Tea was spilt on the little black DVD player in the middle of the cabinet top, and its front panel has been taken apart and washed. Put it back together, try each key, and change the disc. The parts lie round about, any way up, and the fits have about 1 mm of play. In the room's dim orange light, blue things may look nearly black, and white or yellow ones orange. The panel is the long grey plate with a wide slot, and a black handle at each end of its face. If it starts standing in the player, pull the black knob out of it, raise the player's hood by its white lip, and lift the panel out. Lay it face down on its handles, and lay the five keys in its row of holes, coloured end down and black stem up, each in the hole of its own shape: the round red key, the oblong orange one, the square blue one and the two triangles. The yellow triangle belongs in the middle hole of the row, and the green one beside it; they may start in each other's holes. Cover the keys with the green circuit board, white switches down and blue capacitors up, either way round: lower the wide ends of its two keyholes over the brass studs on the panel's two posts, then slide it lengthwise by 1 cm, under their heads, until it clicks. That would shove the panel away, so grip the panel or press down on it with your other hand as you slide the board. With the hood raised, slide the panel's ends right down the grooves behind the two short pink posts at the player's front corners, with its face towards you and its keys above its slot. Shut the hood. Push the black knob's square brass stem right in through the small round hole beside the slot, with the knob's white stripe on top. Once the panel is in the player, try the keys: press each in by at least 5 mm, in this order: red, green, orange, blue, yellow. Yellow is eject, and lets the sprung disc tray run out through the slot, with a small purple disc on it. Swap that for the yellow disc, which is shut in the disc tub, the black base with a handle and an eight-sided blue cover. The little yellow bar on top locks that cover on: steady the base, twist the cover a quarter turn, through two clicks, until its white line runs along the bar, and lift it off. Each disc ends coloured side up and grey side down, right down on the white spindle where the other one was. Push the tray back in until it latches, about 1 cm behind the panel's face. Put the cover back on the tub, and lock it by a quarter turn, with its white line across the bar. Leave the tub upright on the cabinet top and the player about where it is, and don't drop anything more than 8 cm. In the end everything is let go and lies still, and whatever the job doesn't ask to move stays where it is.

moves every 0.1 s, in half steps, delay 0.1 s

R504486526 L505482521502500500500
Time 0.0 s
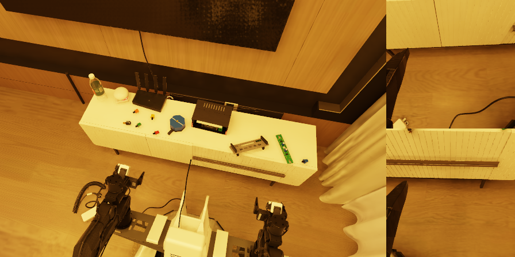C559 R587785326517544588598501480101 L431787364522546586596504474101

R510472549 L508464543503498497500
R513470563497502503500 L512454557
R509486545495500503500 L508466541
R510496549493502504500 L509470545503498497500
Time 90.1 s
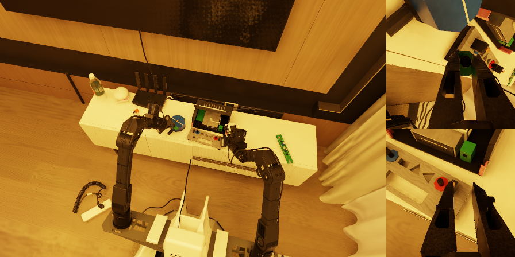C559 R547800421478558578597509521015 L476808439559572535566431529009

R544492512517472504500 L548494493523528511491
R545498514519474502500 L548492495523526511491
R543500516521474501500 L550490494523526509491
R542514519519474502500 L548492495525528508491
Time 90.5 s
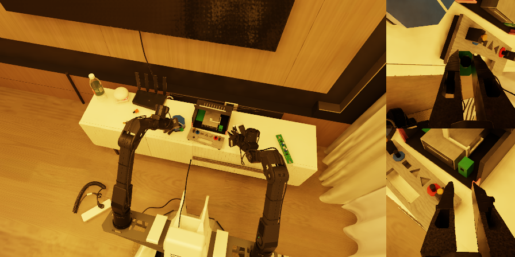C559 R553797423458546578590508543015 L485807437560572534576435504009

R544528520519476502500 L549492497525528508491
R544548529521476503500 L549494497525526510491
R544564530521476503500 L548494495525526510491
R532556521508488500500 L532494496514516505491
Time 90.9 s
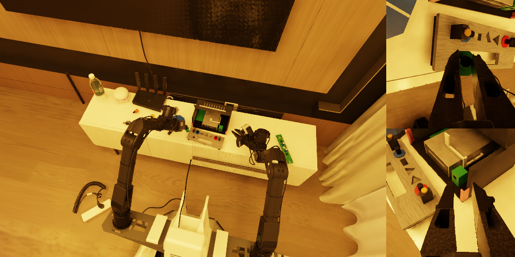C559 R559801427441532574579503562015 L494807435561571534579442478009

R516538508 L531494499514516505491
R503508503 L537494499520522507491
R497492505 L548496493523526509491
R497492503 L549498490523526511491
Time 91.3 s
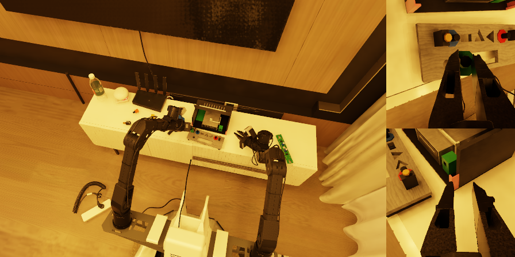C559 R563808429439533572577502564015 L501806435563570534577451459009

R496494501 L548498493525526510491
R496496501 L548498495525526508491
R498496500 L548498495525526508491
L548500495525526508491
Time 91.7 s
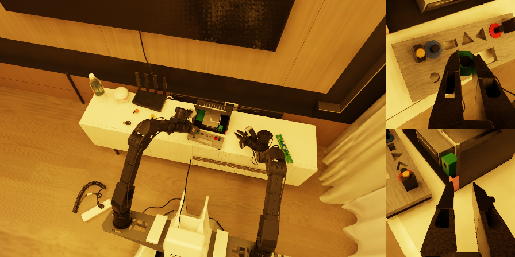C559 R563808429439532572577502564015 L510806433564570533570466438009

L550502494525526508491
L548504495523526509491
L548506495523526509491
L540506496520522507491
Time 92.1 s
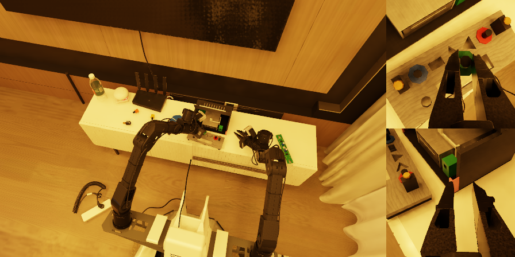C559 R563808429439532573577502564015 L520807431565568533558483420009

L530506497515514504491
L518510500511508503491
L515512501509506502491
L511512503507506502491
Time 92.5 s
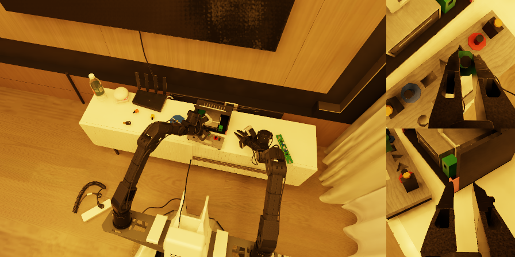C559 R563808429439532573577502564015 L525810430566568532550493413009

L509510504506504501491
L509508504506504501491
L509508502506504501491
L510512500504504501491
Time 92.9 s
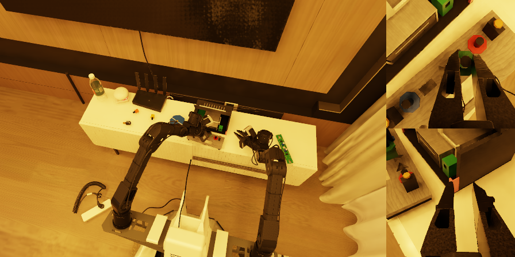C559 R563808429439532573577502564015 L527812430566568532546497411009

L507506502
L503500503
L501496506
L501494506
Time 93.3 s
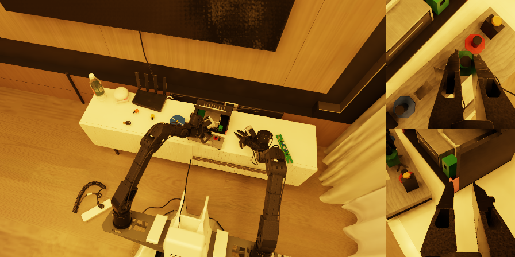C559 R563808429439532573577502564015 L528814429566568531545498411009

L499494506
L499494504
L499496504
hold
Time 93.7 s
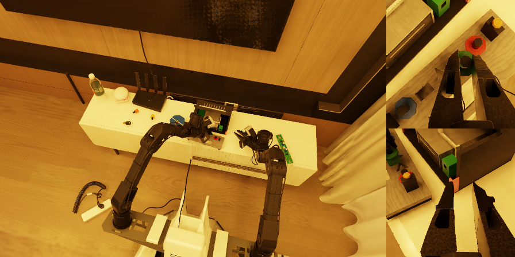C559 R563808429439532573577502564015 L528814430566568532545498411009

hold
L499502506500502502491
L502506510499502504491
L503508514497502505491
L501510506
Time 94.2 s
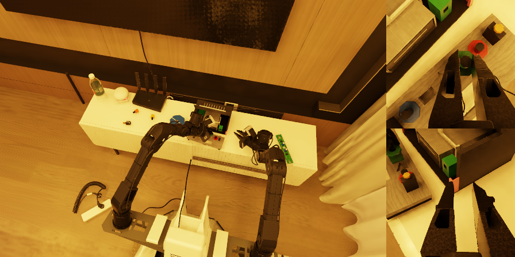C559 R563808429439532573577502564015 L529813431566568532544499410009

L500508502
L498510500
L498510500
L498512500
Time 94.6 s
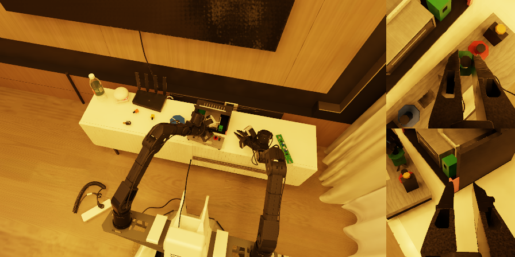C559 R563808429439532573577502564015 L530815431566569531543499410009

L498508500
L498504500
hold
hold
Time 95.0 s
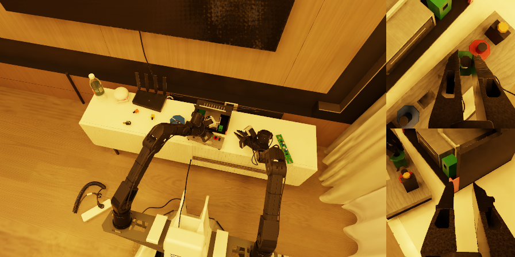C559 R563808429439532573577502564015 L530816431565569531543499410009

L498504499
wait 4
L503498495
L506494492501502498491
L506496492
L503496495
hold
hold
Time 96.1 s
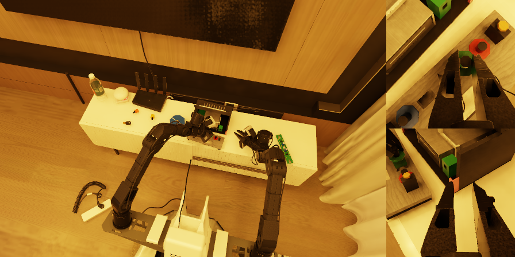C559 R563808429439532573577502564015 L529816431566569531543499410009

L500502500
L500506500
L498510500499500502491
L496514501
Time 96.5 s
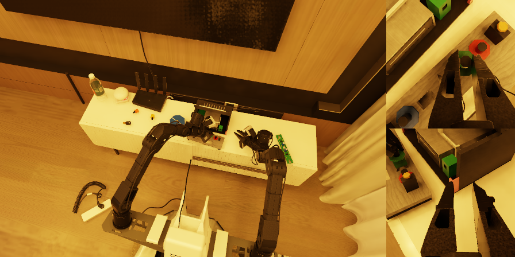C559 R563808429439532573577502564015 L530816431566568531543499410009

L496512501
L498510500
L499510502
L500508502
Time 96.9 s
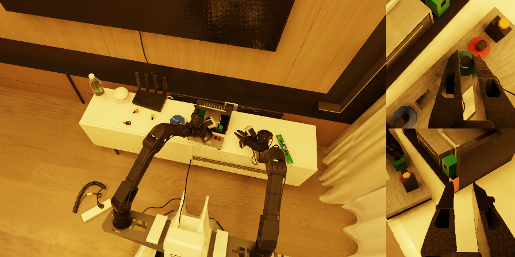C559 R563808429439532573577502564015 L530817431566569530542499409009

L500506500
hold
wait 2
L500506502
L500510502
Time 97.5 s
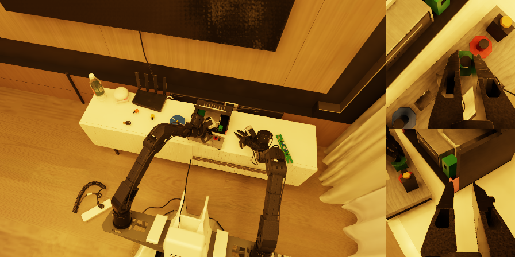C559 R563808429439532573577502564015 L530818431566569530542499409009

L500516500
L500516500
L498512500
L498510499
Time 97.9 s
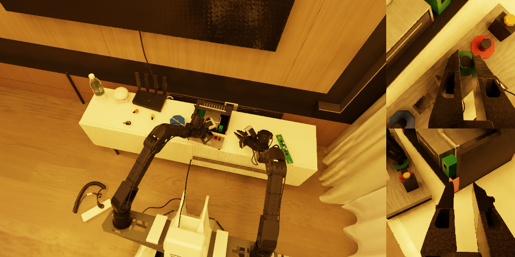C559 R563808429439532573577502564015 L530820431566569530542499409009

L498506499500498500514
L500504500500498500505
hold
hold
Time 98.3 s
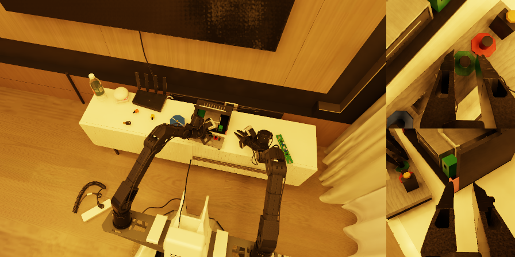C559 R563808429439532573577502564015 L530821431566569530543499410016

hold
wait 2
L484474494
L469448489
L447442501502498500500
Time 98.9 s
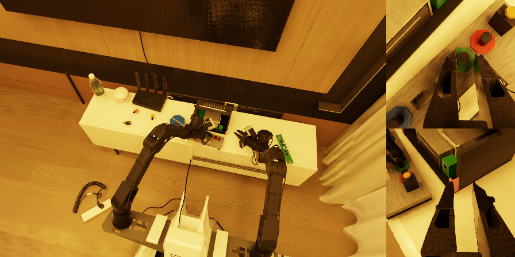C559 R563808429439532573577502564015 L528820430566569530543499410014

L433452512502496501500
L439476513
L442486514501496504506
L434490516501496506506
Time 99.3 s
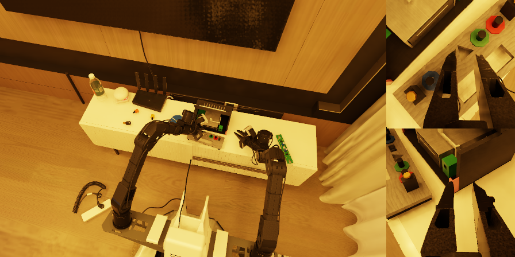C559 R563808429439532573577502564015 L517811432564569533545500411015

L429490521501496506500
L426488526503496503500
L426494524503496503500
L426498524501494506500
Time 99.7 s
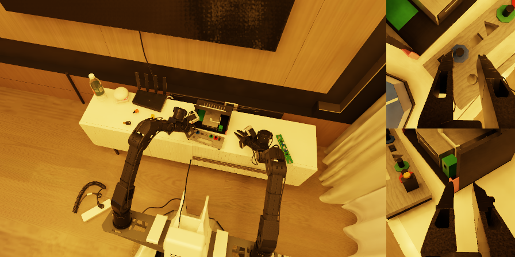C559 R563808429439532573577502564015 L504810436562571535547502412019

L428498524501494506500
L428498524501494504500
L427500522501494504500
L427504522501494506500
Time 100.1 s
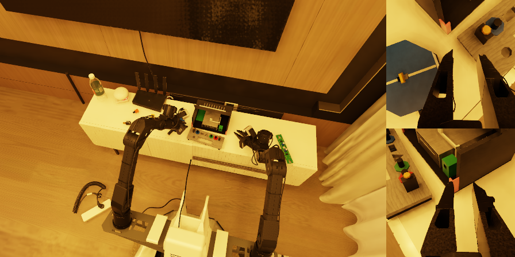C559 R563808429439532573577502564015 L491809441558572538551505414019

L425502522501496506500
L427502522501496504500
L426504524501494504500
L428506524501494506500
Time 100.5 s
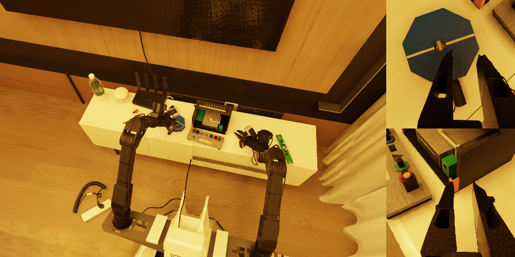C559 R563808429439532573577502564015 L477810446555573541554507416019

L429508523501494506500
L429506523501494504500
L426506526501494504500
L426504526501494506500
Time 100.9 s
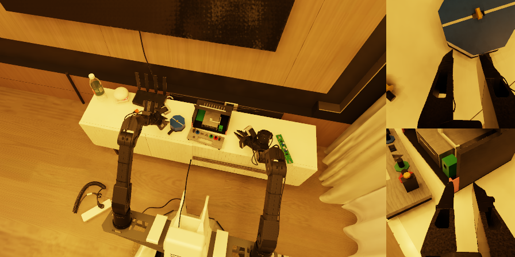C559 R563808429439532573577502564015 L463812450551574543557509418019

L428504526503496505500
L428504528503496503500
L428506526501494504500
L428508526501494506500
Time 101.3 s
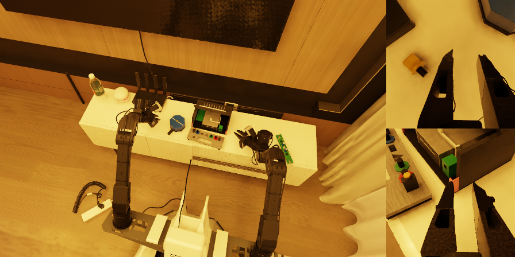C559 R563808429439532573577502564015 L450813455547575546559511420019

L428506526503494505500
L428506526503494503500
L428508526501496504500
L426510526501496506500
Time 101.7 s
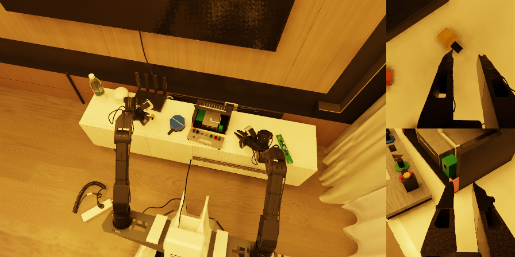C559 R563808429439532573577502564015 L436814459544576548562514422019

L428510528503494505500
L430512525503494503500
L432514525501496504500
L435516522501496504500
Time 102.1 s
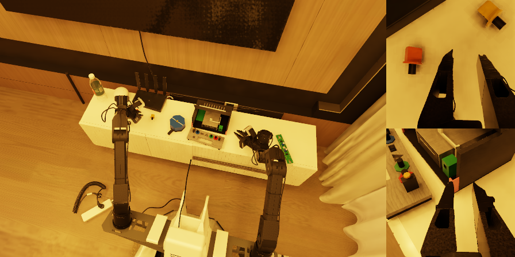C559 R563808429439532573577502564015 L423817464540577550564516425019

L457510517
L466508512502498501500
L470506513
L470506511503498503500
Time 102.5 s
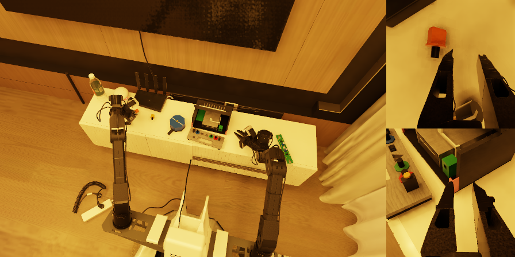C559 R563808429439532573577502564015 L414819467537577552565518426019

L471508509
L477506508
L481504509
L483502506
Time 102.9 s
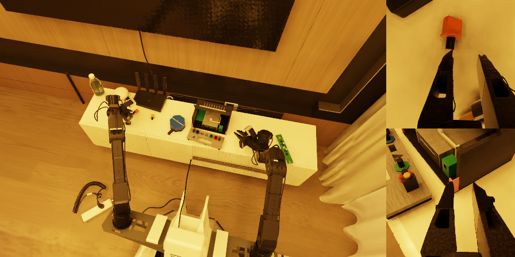C559 R563808429439532573577502564015 L409821469536577553566519427019

L485502506
L485502506500498502500
L487502505
L493500504
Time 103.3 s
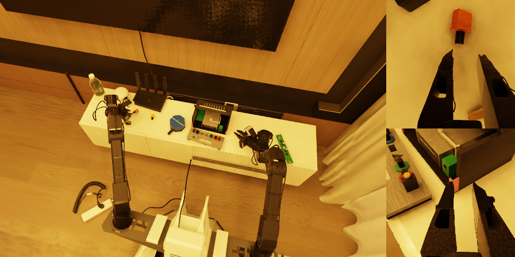C559 R563808429439532573577502564015 L407822470535577553566519428019

L496498501
hold
hold
L506510509502500501500
L514518515503500503500
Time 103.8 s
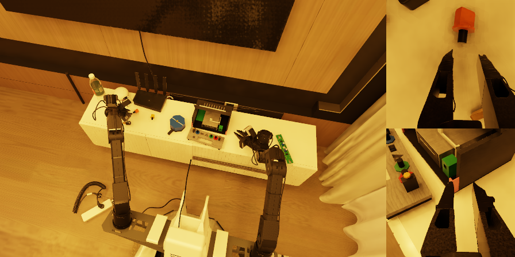C559 R563808429439532573577502564015 L406822470534577553567520428019

L516522515
L519524512
L513516513
L509512512
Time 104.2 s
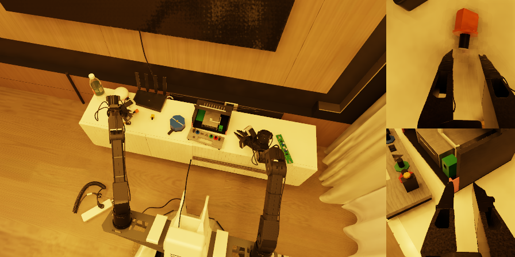C559 R563808429439532573577502564015 L407826472533578553567521429019

L509510510
L509510510
L509510510
L508506508
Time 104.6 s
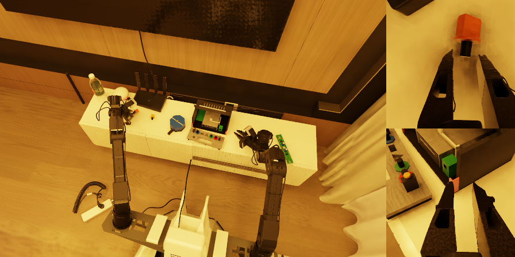C559 R563808429439532573577502564015 L408828474533578554567521429019

L505506505
L505502503500500500480
L504502501500500500480
L504500501500502500490
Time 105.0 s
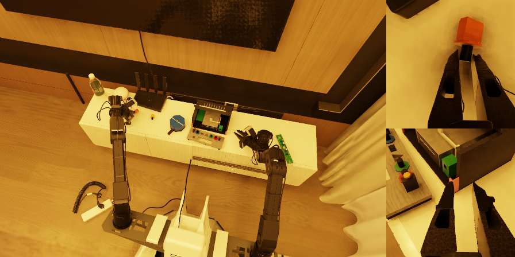C559 R563808429439532573577502564015 L408829475533578554567522429010

L504500501500502500491
L504500501500500500491
L504500501
L504500499
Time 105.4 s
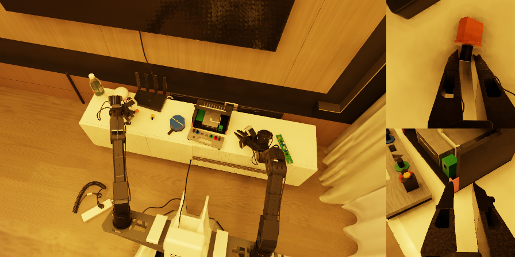C559 R563808429439532573577502564015 L408829475533578554567522429010

hold
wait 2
L498472490500502502491
L494442483
L516434473509508510491
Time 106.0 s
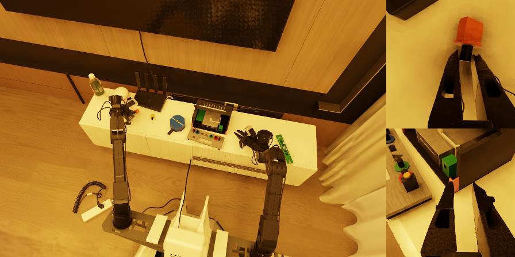C559 R563808429439532573577502564015 L410827473533578553566521428010

L537448466514516517491
L535476467509512512491
L545488464507514513491
L548492460511518522491
